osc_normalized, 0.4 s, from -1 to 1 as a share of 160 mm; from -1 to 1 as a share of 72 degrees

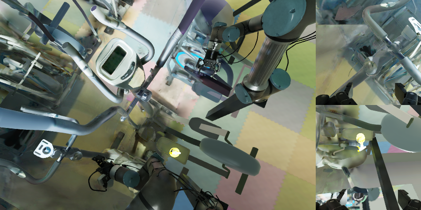R 327 -347 988, -21 78 -60, -98 -13 17, 88. L 690 453 980, 80 20 -56, 54 -64 54, 75. Camera 410 191 2052, 10 -20 -97, -89 -45 0

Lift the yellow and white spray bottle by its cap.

[-0.154, 0.169, -0.100, 0.100, -0.047, 0.061, -1.00, 0.000, 0.000, 0.000, 0.000, 0.000, 0.000, -0.70]
